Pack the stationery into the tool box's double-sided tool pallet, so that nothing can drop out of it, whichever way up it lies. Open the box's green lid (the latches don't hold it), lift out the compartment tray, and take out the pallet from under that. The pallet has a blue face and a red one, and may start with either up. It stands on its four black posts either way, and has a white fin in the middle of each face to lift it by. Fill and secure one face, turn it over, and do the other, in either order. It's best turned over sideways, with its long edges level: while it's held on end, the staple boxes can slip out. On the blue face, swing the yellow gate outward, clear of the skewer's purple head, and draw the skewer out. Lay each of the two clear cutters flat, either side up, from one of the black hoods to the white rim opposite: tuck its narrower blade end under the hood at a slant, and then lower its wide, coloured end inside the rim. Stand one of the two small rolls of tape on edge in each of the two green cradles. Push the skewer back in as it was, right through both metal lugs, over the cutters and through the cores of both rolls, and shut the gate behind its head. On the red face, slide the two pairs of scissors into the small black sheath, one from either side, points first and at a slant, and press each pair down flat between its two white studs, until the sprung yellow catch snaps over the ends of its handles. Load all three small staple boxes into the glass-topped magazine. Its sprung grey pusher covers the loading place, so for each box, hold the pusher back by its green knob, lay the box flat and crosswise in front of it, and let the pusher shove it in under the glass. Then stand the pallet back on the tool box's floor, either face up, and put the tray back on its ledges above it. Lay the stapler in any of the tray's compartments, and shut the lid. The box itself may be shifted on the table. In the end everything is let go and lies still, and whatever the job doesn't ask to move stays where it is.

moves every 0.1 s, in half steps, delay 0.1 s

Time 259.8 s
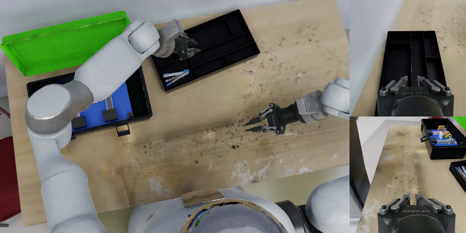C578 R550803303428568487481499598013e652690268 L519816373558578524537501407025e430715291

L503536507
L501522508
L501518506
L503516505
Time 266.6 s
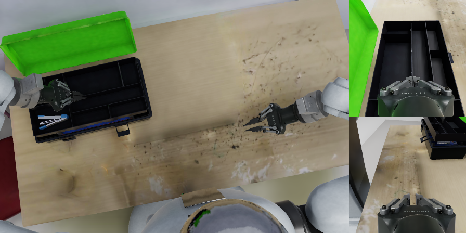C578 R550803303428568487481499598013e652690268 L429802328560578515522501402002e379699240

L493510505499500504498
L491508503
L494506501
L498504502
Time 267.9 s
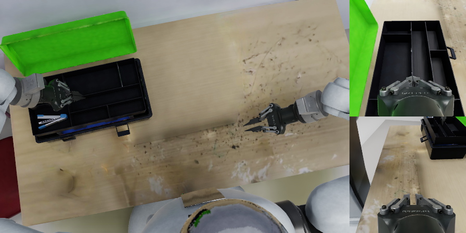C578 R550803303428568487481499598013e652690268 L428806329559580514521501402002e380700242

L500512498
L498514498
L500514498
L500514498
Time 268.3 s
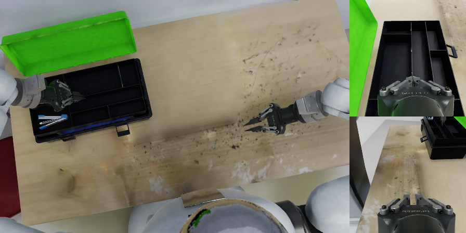C578 R550803303428568487481499598013e652690268 L428808329559580514521501402002e381701243

L500512498
L498512498
L499512496
L500514498
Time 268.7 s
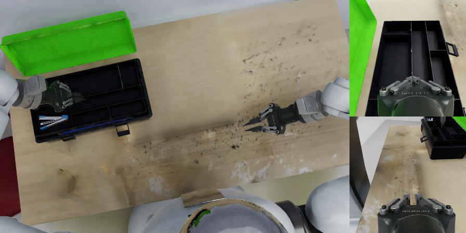C578 R550803303428568487481499598013e652690268 L428810329559580514521501402002e381702243

L500514498
L500510498
L498506498
L499504496
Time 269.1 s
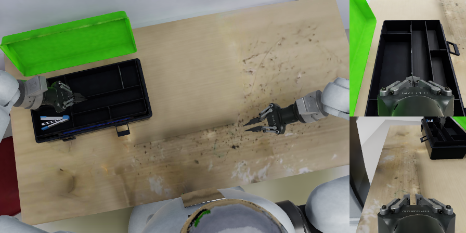C578 R550803303428568487481499598013e652690268 L428811329559579514521501402002e382702244

L499504496
L498504498
L498504498
L498504498
L499502496
L499502496
L498502498
L498502498
L499502496
L499502496
L498502498
L498502498
L498502498
L499502496
L499502496
L498502498
L498502498
L498502498
L498502498
L498502498
L498502498
L498502498
L498502498500500500540
L498502498500500500540
L500500498500500500540
L502498500500500500523
L502452498500500500511
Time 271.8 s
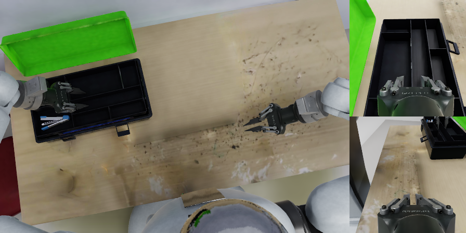C578 R550803303428568487481499598013e652690268 L428812328559580514521501402041e382703244

L502404498
L495376495513500506500
L495378485522498512500
L492386464528498515500e475448376
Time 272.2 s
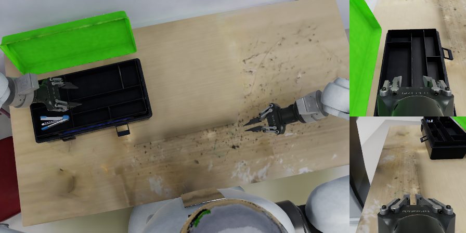C578 R550803303428568487481499598013e652690268 L425798328556581517522504403051e378696237

L496386463531500518500e487450370
L496400501533498520500
L498410544537498521500
L501432584535498520500
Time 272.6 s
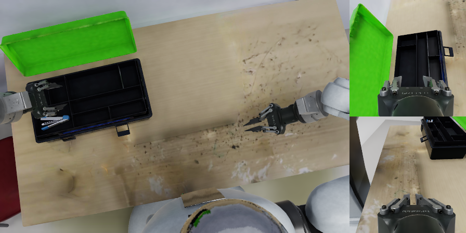C578 R550803303428568487481499598013e652690268 L420775325541582539523531408051e375685214

L494450601529496519500
L498458611527498517500
L490458614529496517500
L488464599526496515500
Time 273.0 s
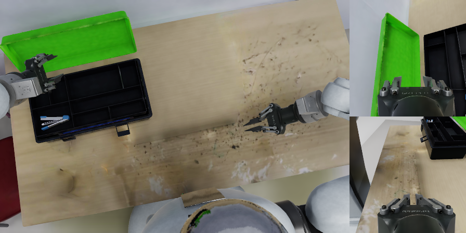C578 R550803303428568487481499598013e652690268 L418766345529577557519554418051e375687218

L493468586520496514500e505532540
L491476561515496509500e505528527
L499484540509498504500
L495494517
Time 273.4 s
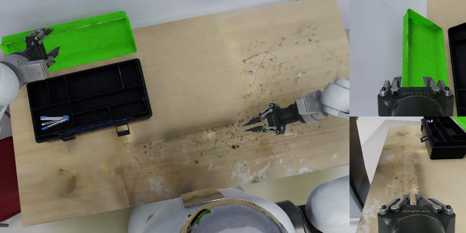C578 R550803303428568487481499598013e652690268 L416761360521571567516565426051e376692226

L503492509
L501492504
L501492504
L502494502
L502494502
L502496502
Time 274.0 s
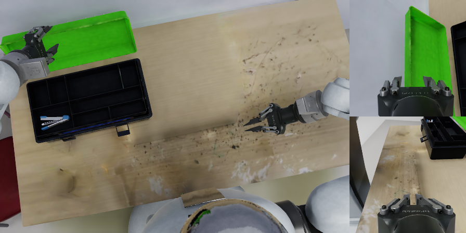C578 R550803303428568487481499598013e652690268 L416761361520571568515566427051e376692227

L502496502
L502496502
L502496502
L504496503
L502498500
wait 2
L497520518
L492544535
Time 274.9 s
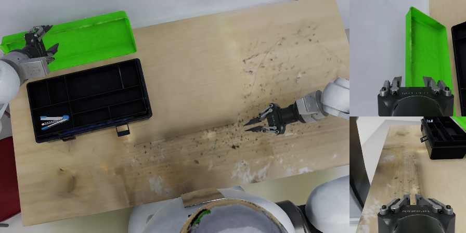C578 R550803303428568487481499598013e652690268 L416761362520570568515567427051e376692227

L499550506502500500500
L502540468504500501500
L515516426506502503500
L526506399508502503500
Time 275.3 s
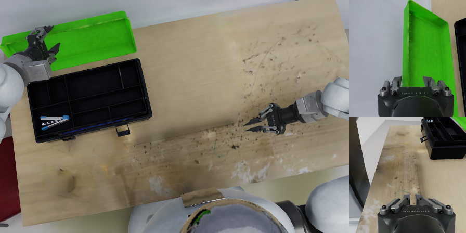C578 R550803303428568487481499598013e652690268 L415766362519567572515570430052e376693226

L535512382508502501500
L541522381506502501500
L540524389508502501500
L539530393510504502500
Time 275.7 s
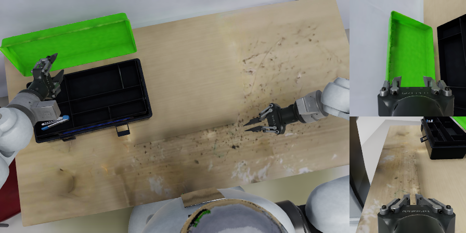C578 R550803303428568487481499598013e652690268 L419768342517562576514575436052e375685209

L535548395508502501500
L534556398508502501500
L529568406508502501500
L524576411506500501500
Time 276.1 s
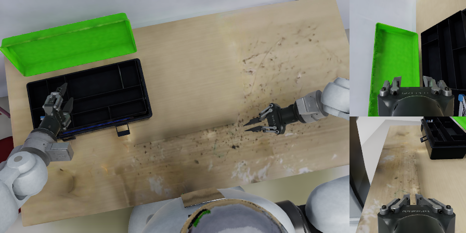C578 R550803303428568487481499598013e652690268 L425776323517555582511581443052e376679202

L520582424506500501500
L516584436508500501500
L506574452506500503500
L502564464502500502500
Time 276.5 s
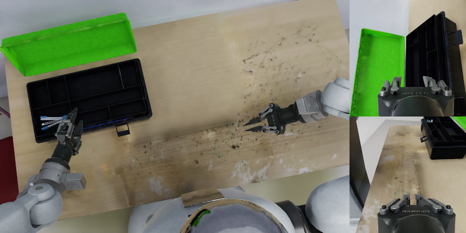C578 R550803303428568487481499598013e652690268 L429791309517550585511585448052e375683205

L499540482
L499530484502500502500e502524498
L499514492e503514492
L499508496
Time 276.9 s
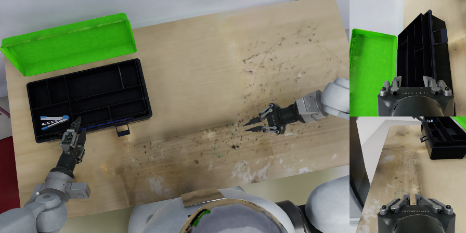C578 R550803303428568487481499598013e652690268 L429798306516548586510586450052e376688207

hold
hold
L501506496
L501510496
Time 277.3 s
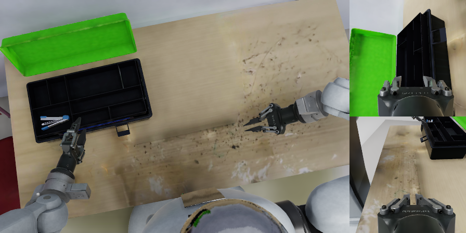C578 R550803303428568487481499598013e652690268 L429798305516548586509586450052e376689207

L501512496
L501508496
L501510494
L503512494
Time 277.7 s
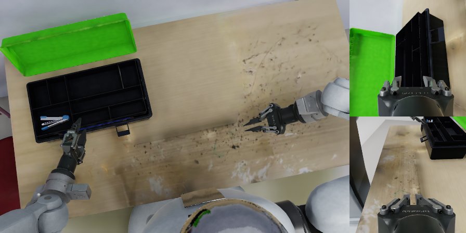C578 R550803303428568487481499598013e652690268 L429800305516548586509586450052e376691207

L503514492502500500500
L501510494
L499512492
L499510496
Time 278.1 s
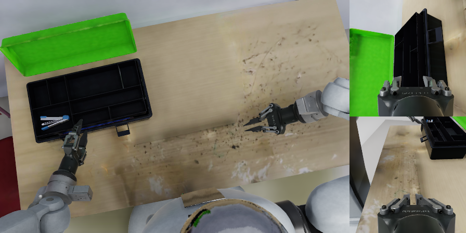C578 R550803303428568487481499598013e652690268 L430801305516547587509587451052e376692208

L501514494
L501510494
L501510494
L503510494502500500500
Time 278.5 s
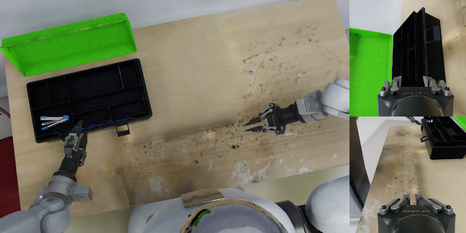C578 R550803303428568487481499598013e652690268 L429803304516547587509587452052e376694208

L503514492
L501512492
L499506496
hold
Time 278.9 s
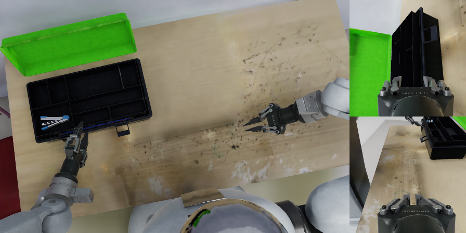C578 R550803303428568487481499598013e652690268 L430805304516546587509587452052e376695208

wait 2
L498474479
L495446462
L491438446
L498442443
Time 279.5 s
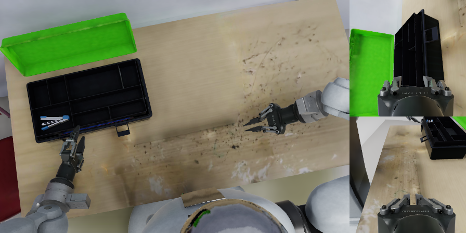C578 R550803303428568487481499598013e652690268 L428799299515546587508588453052e376688206

L503470462
L506490487
L506496501
hold
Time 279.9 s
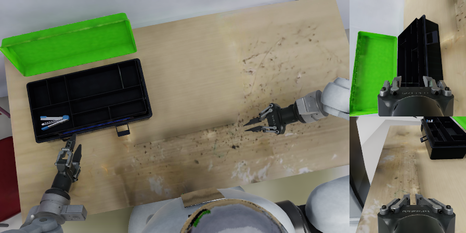C578 R550803303428568487481499598013e652690268 L428793293515546587509587452052e376680203

hold
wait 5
L493478537494500499511
L489456575489500496512
L487430605492500497509
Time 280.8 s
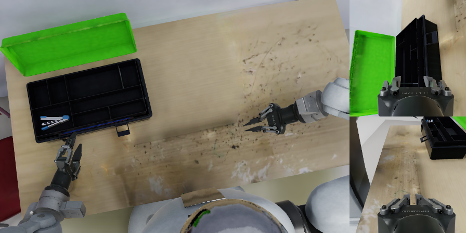C578 R550803303428568487481499598013e652690268 L427792296516550585510585448058e376679203

L492434600491500496500
L490434600489500496500
L488434599489500496500
L486434601490500498500
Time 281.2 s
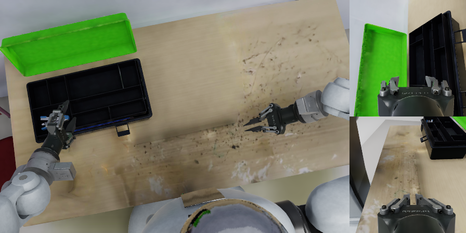C578 R550803303428568487481499598013e652690268 L425782313517557580512580441063e376674200

L486438601490500498500
L481440604490500498500
L477444606490498498500
L470458608492498499500
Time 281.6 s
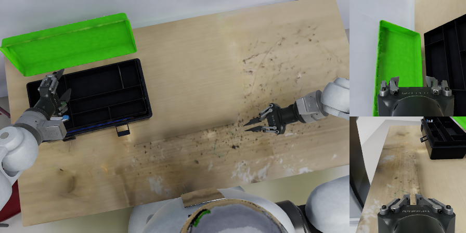C578 R550803303428568487481499598013e652690268 L423769335520565573513572432063e376683206

L468468612492498497500
L463484613492496499500e512590581
L463490615494496499500e519590589
L471518582496496497500
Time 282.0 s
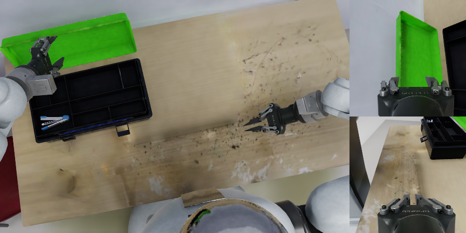C578 R550803303428568487481499598013e652690268 L419764356521570569513568428063e376697220

L472534554
L482542533
L491538527
L491526519
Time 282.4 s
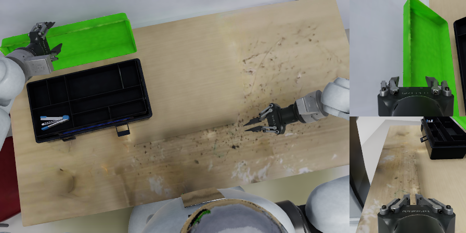C578 R550803303428568487481499598013e652690268 L416770367520570568515567427063e379706229

L492518513
L495508507
L499504504
hold
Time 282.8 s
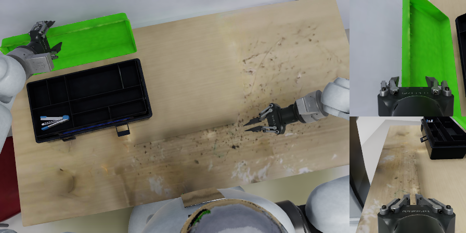C578 R550803303428568487481499598013e652690268 L414773369520570568515567427063e380707231

hold
L508496467504500501500
L516492432508500501500
L524494409508500501500
L529500406506502501500
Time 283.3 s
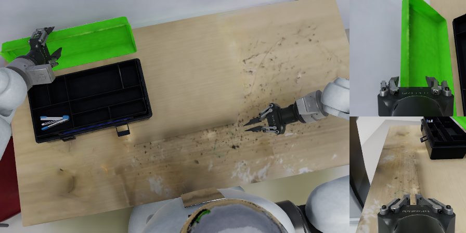C578 R550803303428568487481499598013e652690268 L416770362519566572515571431064e378703223

L529510404504502501500
L530518402504502503500
L530526402504502503500
L532532402504502501500
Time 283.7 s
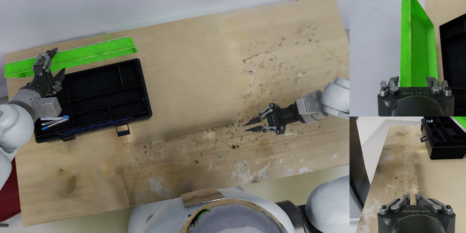C578 R550803303428568487481499598013e652690268 L419769345518561577513576436064e376691210

L531540404504500501500
L529544406504500501500
L526548409504502501500
L523550415506502501500
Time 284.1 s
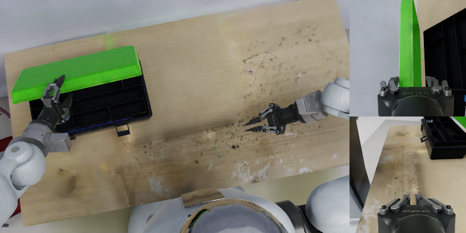C578 R550803303428568487481499598013e652690268 L423774329517558580512579440064e376681204

L522558423506500501500
L519566428506500501500
L515570440506500501500
L507574448506498501500
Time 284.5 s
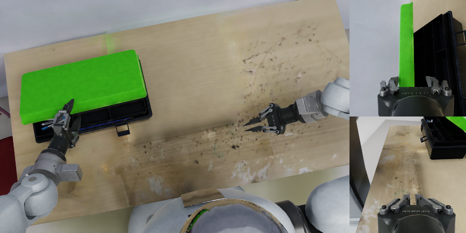C578 R550803303428568487481499598013e652690268 L428786313517552584511584446064e376681203

L503564462504498503500
L499556469504500503500
L497536481
L497530485e504526491
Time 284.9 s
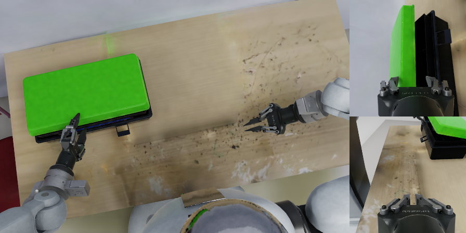C578 R550803303428568487481499598013e652690268 L430797307517548586510586450064e376689205

L499514494e504516489
L498506500
hold
hold
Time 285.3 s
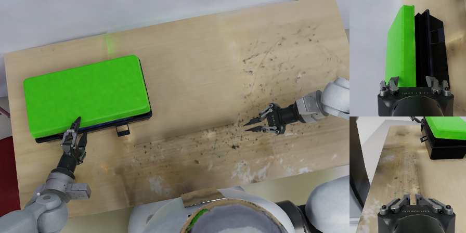C578 R550803303428568487481499598013e652690268 L430800305517549586510586450064e376691203

hold
L500504498
L501508496502500500500
L501512496
L501512496
L499510496
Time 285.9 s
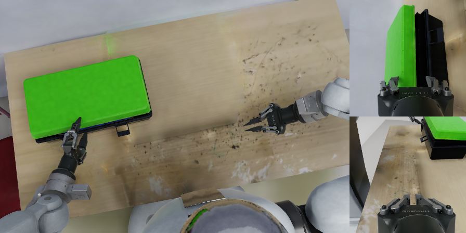C578 R550803303428568487481499598013e652690268 L430801305517548586510586450064e377693203

L499510496
L501512494502498500500
L501510494
L501512494
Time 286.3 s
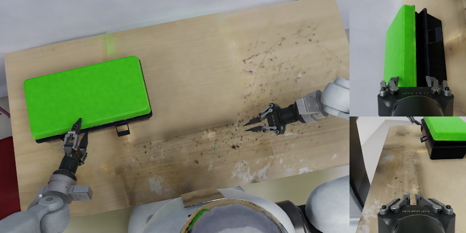C578 R550803303428568487481499598013e652690268 L430803305516547587510587451064e377695203

L497512495
L499512494
L499510494502500502500
L499514494
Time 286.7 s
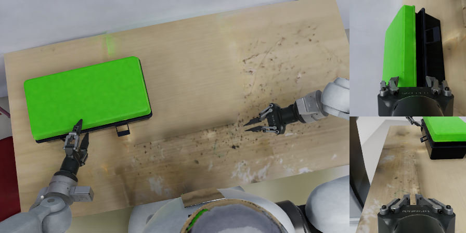C578 R550803303428568487481499598013e652690268 L430804305516546587510587452064e377697203

L499518492
L500500500500500500500
L500500500
hold
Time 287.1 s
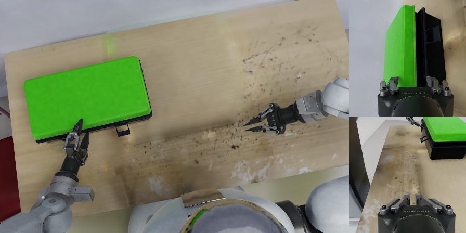C578 R550803303428568487481499598013e652690268 L430804305516545588509588454065e378698203

hold
hold
L498476479
L493448460
L493440446
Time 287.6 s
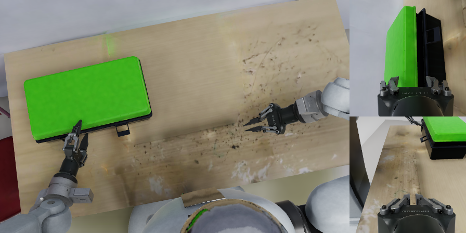C578 R550803303428568487481499598013e652690268 L429801303516545588509588453065e377694203

L498444441
L501470460
L502490486
hold
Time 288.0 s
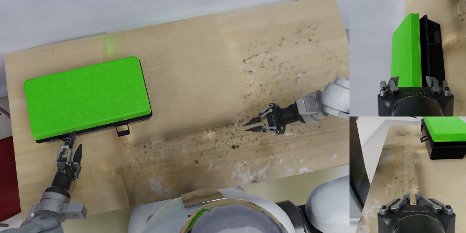C578 R550803303428568487481499598013e652690268 L428793294516545588509588453065e376681203

hold
hold
hold
hold
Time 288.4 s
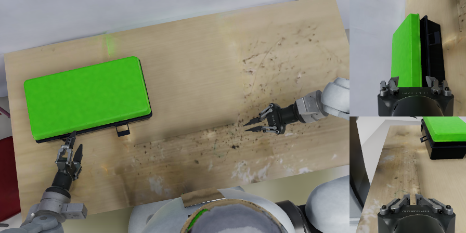C578 R550803303428568487481499598013e652690268 L428792294516545588509588453065e376681203

hold
hold
hold
hold
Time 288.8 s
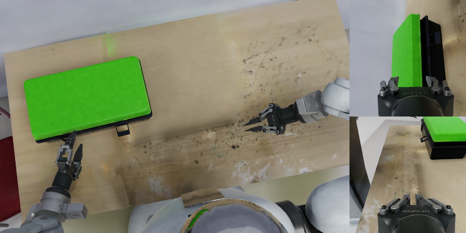C578 R550803303428568487481499598013e652690268 L428792294516545588509588453065e376681203

hold
hold
hold
hold
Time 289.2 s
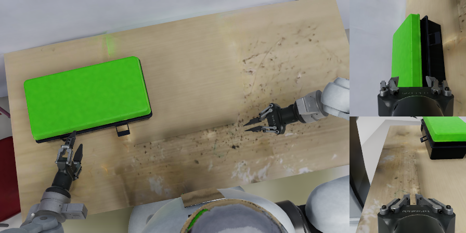C578 R550803303428568487481499598013e652690268 L428792294516545588509588453065e376681203

done
